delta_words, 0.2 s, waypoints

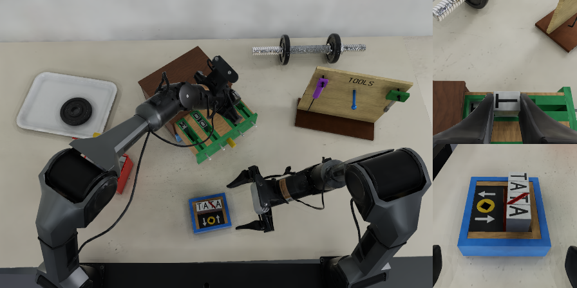R 57 823 170, -80 58 -16, -19 0 98, 104. L 46 726 436, 57 70 43, 61 0 -80, 22. Camera 865, 0 92 38, 100 -1 0

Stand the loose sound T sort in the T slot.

R left 6 down 4 near 2 tipaway 0 open 1 L right 0 close 3
